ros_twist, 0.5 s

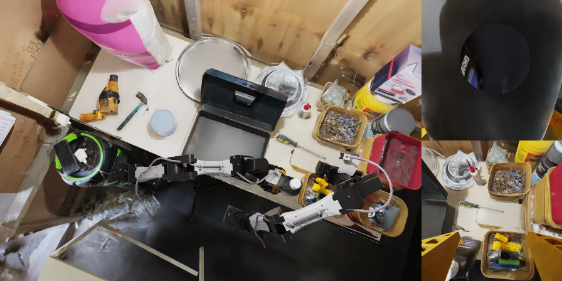R 322 -475 324, 58 9 -81, 14 -99 -1, 94. L 213 -347 122, -6 -94 -35, -100 6 2, 61. Camera 57 -75 1419, 17 7 -98, 37 -93 0

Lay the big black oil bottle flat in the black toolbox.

right_twist: {linear: {x: 0.000, y: 0.000, z: 0.000}, angular: {x: 0.00, y: 0.00, z: 0.00}}
right_gripper: {position: 0.094}
left_twist: {linear: {x: -0.004, y: 0.007, z: 0.005}, angular: {x: 0.10, y: 0.02, z: -0.01}}
left_gripper: {position: 0.040}
